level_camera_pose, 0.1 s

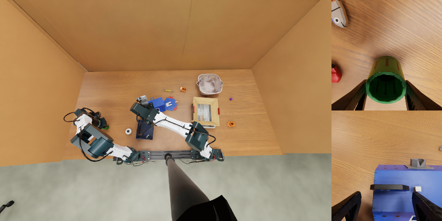R -145 742 308, -23 72 66, 94 -1 33, 65. L -472 853 187, -3 100 5, 90 1 43, 43. Camera 896, 0 94 35, 100 0 0
R464686327477572566594499533065 L382713297497600505590501543043

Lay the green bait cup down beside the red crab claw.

R464686327477572566594499533066 L382713297497600505590501543003
